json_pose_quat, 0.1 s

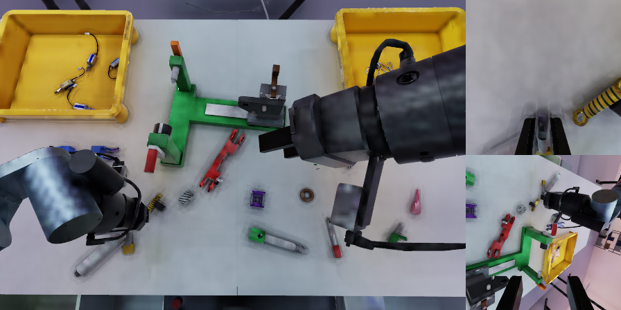R 248 -54 291, 0 74 -67, -9 67 74, 44. L 162 238 13, -13 -1 -99, 10 -100 -1, 12. Camera 143 3 602, 29 0 -96, 1 -100 0
{"right": {"position": [0.248, -0.054, 0.291], "rotation": [0.019, -0.043, 0.914, 0.404], "gripper": 0.044}, "left": {"position": [0.162, 0.238, 0.013], "rotation": [0.001, 0.997, 0.049, -0.064], "gripper": 0.012}}

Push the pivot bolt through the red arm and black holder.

{"left": {"position": [0.161, 0.238, 0.033], "rotation": [0.000, 0.997, 0.049, -0.066], "gripper": 0.000}}
